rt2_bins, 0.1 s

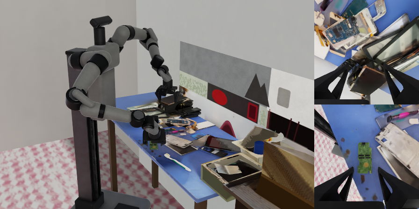R 364 -169 28, -21 51 -84, 92 38 0, 64. L 303 200 120, 0 2 -100, -100 -4 -1, 89. Camera 948 -1636 814, -34 88 -34, 93 36 0

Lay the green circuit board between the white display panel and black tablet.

0 128 128 127 128 128 128 73 128 128 128 128 128 128 2
